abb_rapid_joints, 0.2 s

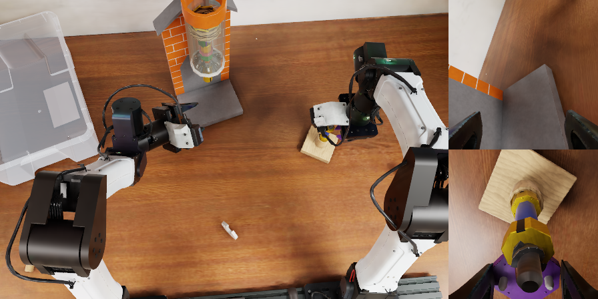R joints -6 110 87 -66 0 -96, 366 -287 92, 1 0 -100, 100 -1 1, 47. L joints -9 108 49 31 46 68, 421 62 103, 48 -81 -34, -73 -16 -67, 60. Camera 23 29 893, 37 -3 -93, -8 -100 0
T_ROB_R: MoveAbsJ [-6.5,110.2,87.1,-65.9,0.4,-95.9], vmax, fine, tool0;
T_ROB_R: g_MoveTo 47.4;
T_ROB_L: MoveAbsJ [-9.2,107.6,48.6,30.7,46.2,68.5], vmax, fine, tool0;
T_ROB_L: g_MoveTo 59.6;

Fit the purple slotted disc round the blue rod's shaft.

T_ROB_R: MoveAbsJ [-5.2,110.4,87.1,-66.1,0.8,-94.6], vmax, fine, tool0;
T_ROB_R: g_MoveTo 36.8;
T_ROB_L: g_MoveTo 59.8;
